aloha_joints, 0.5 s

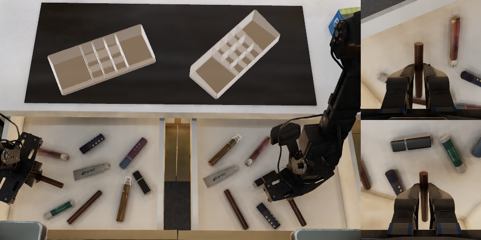R joints 6 61 46 0 -18 -18, 195 -272 -101, 0 0 -100, 41 -91 0, 12. L joints 10 60 44 10 -22 -69, 223 317 -100, 9 -4 -99, 94 -33 10, 12. Camera -13 -8 810, 39 -1 -92, 1 -100 2
[0.181, 1.045, 0.775, 0.170, -0.379, -1.197, 0.18, 0.113, 1.069, 0.799, -0.004, -0.307, -0.315, 0.18]

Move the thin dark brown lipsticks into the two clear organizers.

[-0.148, 0.815, 0.934, -0.320, -0.564, -0.918, 0.00, 0.110, 0.789, 0.932, -0.283, -0.455, -0.143, 0.00]
